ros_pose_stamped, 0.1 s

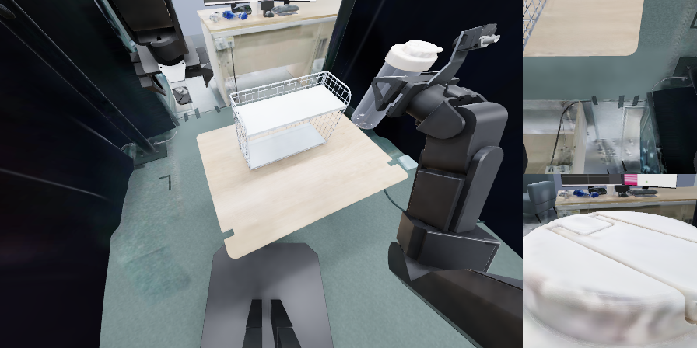R 578 -276 358, 97 21 -11, 21 -98 0, 67. L 596 218 336, 39 16 -91, -37 93 1, 99. Base. Camera 218 24 544, 50 0 -86, 0 -100 0
right_pose: {position: {x: 0.5779, y: -0.2765, z: 0.3581}, orientation: {x: -0.740, y: -0.077, z: -0.665, w: 0.071}}
right_gripper: {position: 0.0671}
left_pose: {position: {x: 0.5962, y: 0.2176, z: 0.3364}, orientation: {x: -0.184, y: 0.959, z: 0.044, w: 0.212}}
left_gripper: {position: 0.0995}
base: {forward: 0.0000, left: 0.0000, turn_left: 0.000}

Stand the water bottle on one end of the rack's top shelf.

right_pose: {position: {x: 0.5875, y: -0.2693, z: 0.3686}, orientation: {x: -0.730, y: -0.088, z: -0.673, w: 0.072}}
right_gripper: {position: 0.0521}
left_pose: {position: {x: 0.5961, y: 0.2175, z: 0.3364}, orientation: {x: -0.184, y: 0.959, z: 0.043, w: 0.212}}
left_gripper: {position: 0.0992}
base: {forward: -0.0001, left: 0.0001, turn_left: -0.001}
